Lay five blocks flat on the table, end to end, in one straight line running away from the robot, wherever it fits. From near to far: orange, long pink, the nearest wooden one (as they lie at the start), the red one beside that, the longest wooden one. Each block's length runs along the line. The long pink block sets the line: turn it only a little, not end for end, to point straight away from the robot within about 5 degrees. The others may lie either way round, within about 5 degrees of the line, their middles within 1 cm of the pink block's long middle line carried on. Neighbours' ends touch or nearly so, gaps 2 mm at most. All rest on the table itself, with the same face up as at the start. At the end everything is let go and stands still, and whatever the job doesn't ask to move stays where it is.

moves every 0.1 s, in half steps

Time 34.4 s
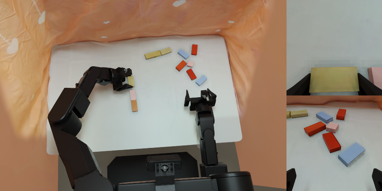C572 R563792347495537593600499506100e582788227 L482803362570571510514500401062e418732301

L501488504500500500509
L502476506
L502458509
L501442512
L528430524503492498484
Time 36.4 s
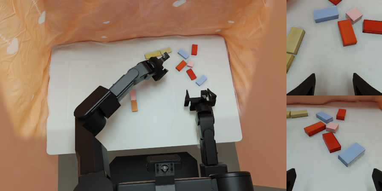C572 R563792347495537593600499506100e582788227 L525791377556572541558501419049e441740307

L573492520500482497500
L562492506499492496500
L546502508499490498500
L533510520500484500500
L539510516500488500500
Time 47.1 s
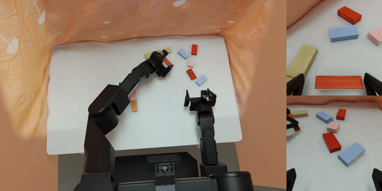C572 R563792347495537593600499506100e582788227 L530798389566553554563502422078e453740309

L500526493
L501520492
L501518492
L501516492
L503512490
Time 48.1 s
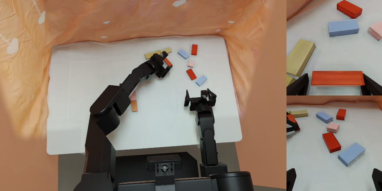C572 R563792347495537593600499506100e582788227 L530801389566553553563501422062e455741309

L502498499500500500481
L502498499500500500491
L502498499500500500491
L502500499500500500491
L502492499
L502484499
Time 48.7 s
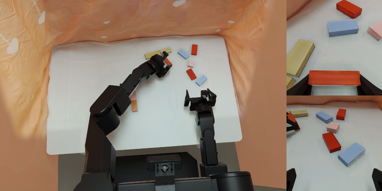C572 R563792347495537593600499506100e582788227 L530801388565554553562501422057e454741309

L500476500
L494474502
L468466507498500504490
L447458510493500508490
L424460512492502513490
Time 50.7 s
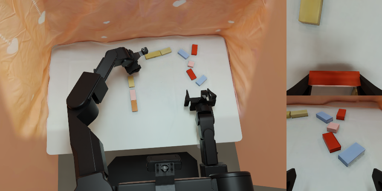C572 R563792347495537593600499506100e582788227 L486796380529595514544500410057e437722313

L451492514498494507490
L463498510
L464502509500496503490
L466504508
L467504510501496504490
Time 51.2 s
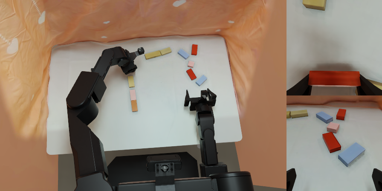C572 R563792347495537593600499506100e582788227 L482798380526596512544499410057e437722313

L469506508501496504490
L470506507
L472506506499498506490
L478502507
L480500510
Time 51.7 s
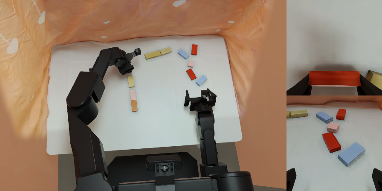C572 R563792347495537593600499506100e582788227 L477800381524596511544500410057e438722313

L493496508
L496494505
L499494506
L499494506
L498494504
L499494506
L500494503
L500496503
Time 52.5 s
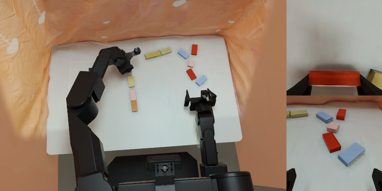C572 R563792347495537593600499506100e582788227 L477800381524596512545500411057e438721313

hold
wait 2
L501504502
L503506500
L500508500
L500510500
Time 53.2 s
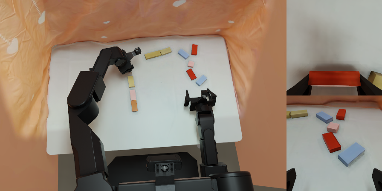C572 R563792347495537593600499506100e582788227 L477800382524596512545501410057e438721314

L497510500
L498508497
L498506497499498498514
L498506497499498498514
L498506497499498498511
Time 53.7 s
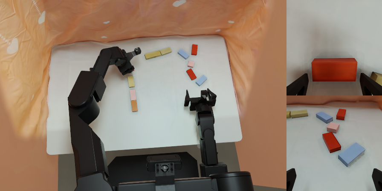C572 R563792347495537593600499506100e582788227 L477800382523596512545501411068e439721314

L499506496
L498504497
L496504498
L498506497
L499496498
L499484498
L501476502503492498500
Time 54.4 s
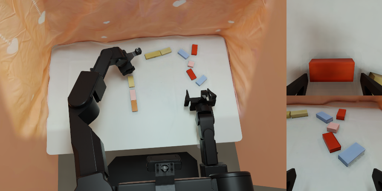C572 R563792347495537593600499506100e582788227 L478800382523597513546501411069e438722313

L498472507506482498500
L496480501506474495500
L504492495508470494500
L509496488507470492481
L510492490507470492481
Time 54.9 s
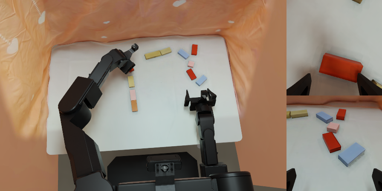C572 R563792347495537593600499506100e582788227 L477797383518595526570506429054e429726309

L508488494510468493490
L505488494509468496500
L504492492508470497500
L504492495509470496500
L500492497509468496500
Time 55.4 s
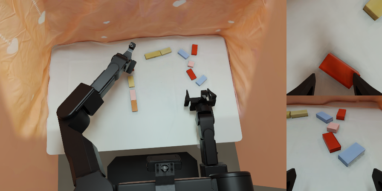C572 R563792347495537593600499506100e582788227 L477796383511592538590507456049e426732305

L500492497510468497500
L502492499509468498500
L510492497509468496500
L519492498509470496500
L530492497508472494500
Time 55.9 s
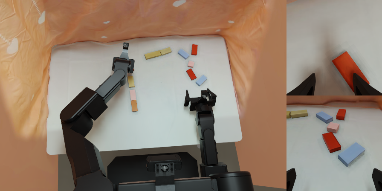C572 R563792347495537593600499506100e582788227 L474795383497589546599509490049e428738303

L529492498510470493500
L523492500511468494500
L522496499509468496500
L523498500509470496500
L520500500509468496500
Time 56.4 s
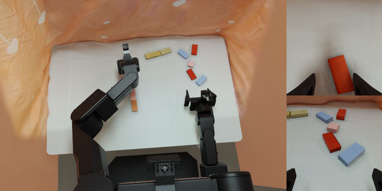C572 R563792347495537593600499506100e582788227 L477794383485584551598505522049e437743304

L510504500508466497500
L510508500508466497500
L511508502508466497500
L512508499502482496500
L507506500
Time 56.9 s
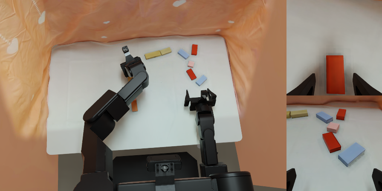C572 R563792347495537593600499506100e582788227 L479795383475582551590500544049e447747304

L495500504
L494500502
L494500502
L496498501
L496500501
L497498502
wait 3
L501506504
L502514506500498500500
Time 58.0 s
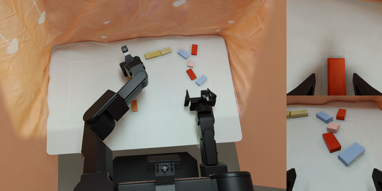C572 R563792347495537593600499506100e582788227 L477796384473582551589501545049e447747304

L503522500
L514528495
L515530494
L514530495
L514524495
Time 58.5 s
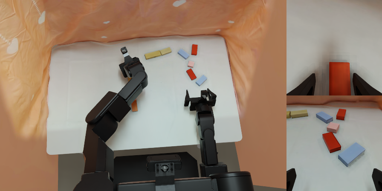C572 R563792347495537593600499506100e582788227 L476800384472581551589501546049e449749303

L515518494
L514510495
L514508495
L514508495
L515508494
L515506494498500497492
L515506494498500497492
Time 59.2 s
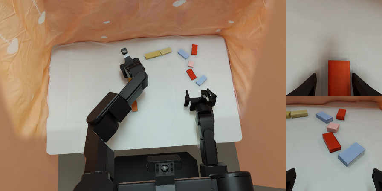C572 R563792347495537593600499506100e582788227 L477802384473582551589501546043e449750303

L513502498499502498490
L506502498500500500495
L502500499500500500478
L502502499500500500481
L502500499500500500491
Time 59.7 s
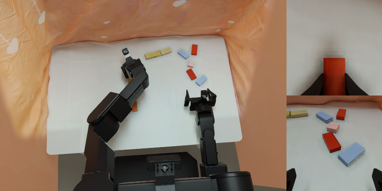C572 R563792347495537593600499506100e582788227 L478802384473582551589501546025e449750303

L502500499500500500492
L502500499500500500492
hold
L504492495500510500490
L504486489500520500490
L496484488501530502490
L477488490502532503490
L477492490504532505490
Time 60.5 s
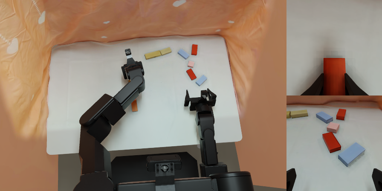C572 R563792347495537593600499506100e582788227 L481800381485582555597500526025e442750301

L488498487502532503490
L492500489501522502490
L484498495501508502490
L486498498
L487498500
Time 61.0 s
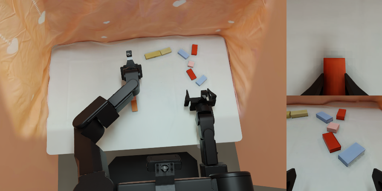C572 R563792347495537593600499506100e582788227 L481801379493582557599500513025e436750299

L486498501
L486498501
L486498501
L486498501
L491498502
hold
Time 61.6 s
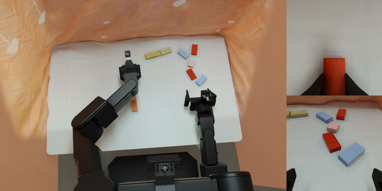C572 R563792347495537593600499506100e582788227 L480801379492582557599501513025e434750299

hold
hold
L496500495
L496502491
L497504482
L500508477
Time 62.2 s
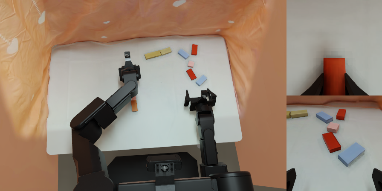C572 R563792347495537593600499506100e582788227 L479801377492582557599500513025e433750298

L503506478
L503502480
L499500488
L497500490
L498502487
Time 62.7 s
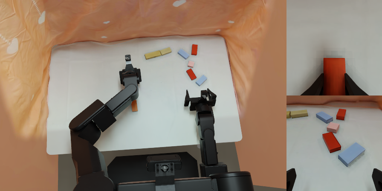C572 R563792347495537593600499506100e582788227 L480801374493582556599500512025e432751297

L499502488
L500506490
L498504491
L497504492
L495504496
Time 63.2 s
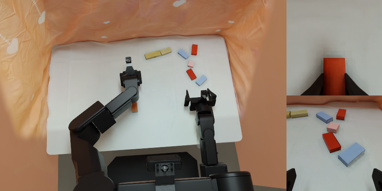C572 R563792347495537593600499506100e582788227 L481802372493582556599500512025e431752296

L494502499
L494502499
L496502501
L496502501
hold
hold
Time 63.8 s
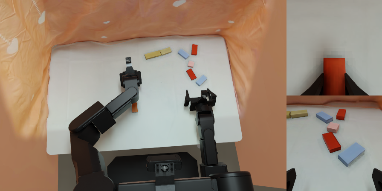C572 R563792347495537593600499506100e582788227 L481802371493582557599500512025e431753295

hold
hold
L498500501500498500530
L498498501500498500530
L501490502500500500522
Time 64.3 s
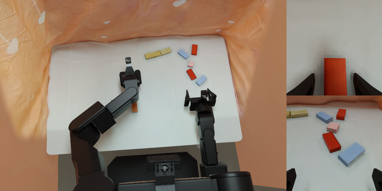C572 R563792347495537593600499506100e582788227 L480802371492582556599501513052e431752296

L501480504
L500464510
L499450516
L514436532509514498516
L527434542510528497516
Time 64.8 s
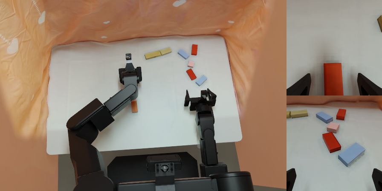C572 R563792347495537593600499506100e582788227 L482795374496582557600501506065e430749298

L536454545508532497509
L539470548508532497500
L536490548506530498500
L538498547505528496500
L542496546506530495500
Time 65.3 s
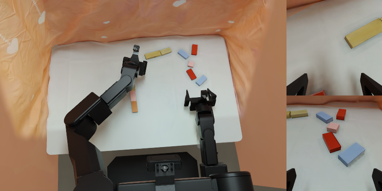C572 R563792347495537593600499506100e582788227 L491791384517577561596500474069e430743301

L551492544506532495500
L549492546505530496500
L552494549506530498500
L549502546506526498500
L542506539503520498500
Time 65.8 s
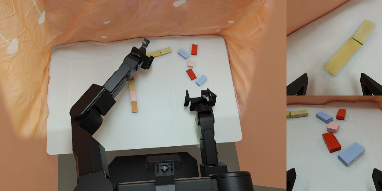C572 R563792347495537593600499506100e582788227 L502791394537572558584500446069e437737307

L531508532500514500500
L522504526500510500500
L520504520
L519506516500502497500
L523506510500504497500
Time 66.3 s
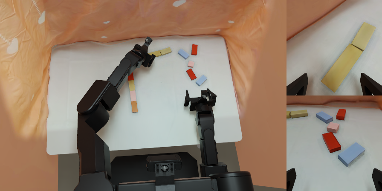C572 R563792347495537593600499506100e582788227 L505794398541572556580500440069e444735310

L520504510
L521500512502504499500
L521500512
L521500512502504499500
L519496508
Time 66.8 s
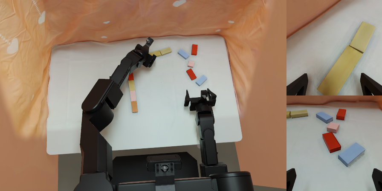C572 R563792347495537593600499506100e582788227 L507797399544572555578500438069e448734312

L513492508
L514488505
L516486505
L516486505
L515488504
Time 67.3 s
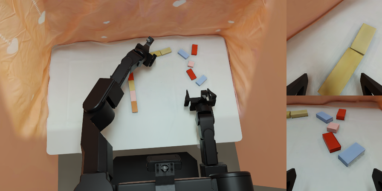C572 R563792347495537593600499506100e582788227 L507796400544571555578500438069e450733312

L510494500
hold
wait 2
L500506500500502500500
L497512500500506500500
L494520502
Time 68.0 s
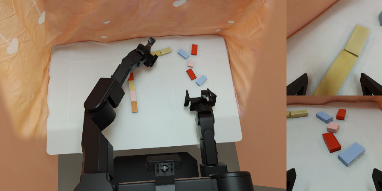C572 R563792347495537593600499506100e582788227 L509797400546571553576499435069e451733312

L489520506
L494514505
L497512502
L498514501
L496518501
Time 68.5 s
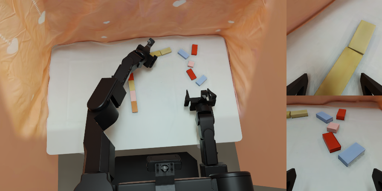C572 R563792347495537593600499506100e582788227 L509800400546571554576500435069e454733313

L496516501
L494514499
L494512499
L497510500
L499508498
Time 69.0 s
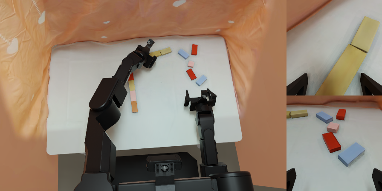C572 R563792347495537593600499506100e582788227 L508802400546571554576500436069e456733313

L499506498
L499504498
L499504498500500503492
L499502498498500501492
L502500499500500500490
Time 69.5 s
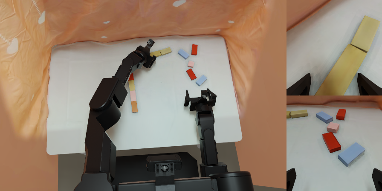C572 R563792347495537593600499506100e582788227 L508802400545571554576500435060e456733313

L500500500500498500495
L502498499500500500488
L502498499500502500490
L500498500500500500486
L497500502500498500491
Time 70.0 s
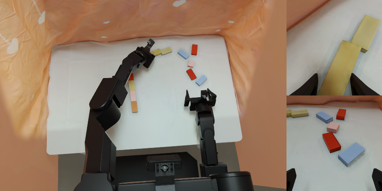C572 R563792347495537593600499506100e582788227 L508802400545571554577501436040e456733313

L498500501500500500486
L498500501500500500490
L498500501500500500484
L500500500500500500489
L497500500500500500491
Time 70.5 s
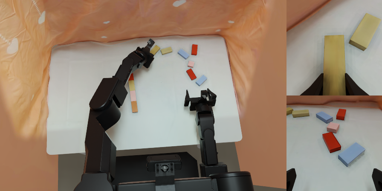C572 R563792347495537593600499506100e582788227 L508802400545571554576500435026e456733313

L500500500500500500491
L497500500500500500491
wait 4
L500496503
L496492505
L489492506
L489488508
L488484511
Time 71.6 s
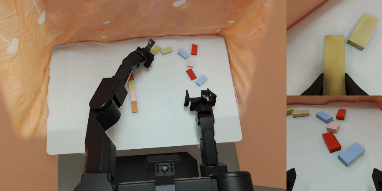C572 R563792347495537593600499506100e582788227 L509802400546571553576500435026e456733313

L487482512
L486482511
L484484509
L486474508
L489462508
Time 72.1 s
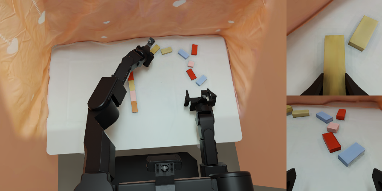C572 R563792347495537593600499506100e582788227 L508799400544573553576501434026e453732313

L478448504502482496490
L468442497502470496490
L466462478502472493490
L469492468500470493490
L469504466498470494490
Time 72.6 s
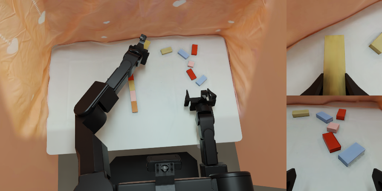C572 R563792347495537593600499506100e582788227 L497791400527572564591502460026e440737308

L464500472502468496490
L459496478503466498490
L458500477500468497490
L456504478499468498490
L452506479499466498490
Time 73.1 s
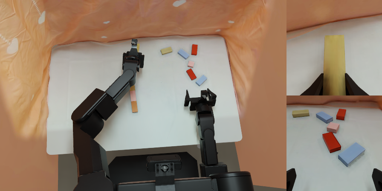C572 R563792347495537593600499506100e582788227 L486791395505571570600501491026e436743304

L453516478499468498490
L459522478499474498490
L466526481500478500490
L477516490500488500490
L494516492
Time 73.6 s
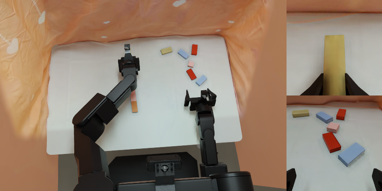C572 R563792347495537593600499506100e582788227 L478795391492571570600501510026e436748301

L495518494499496498490
L494524492
L494526492
L495524494499496498490
L495524494
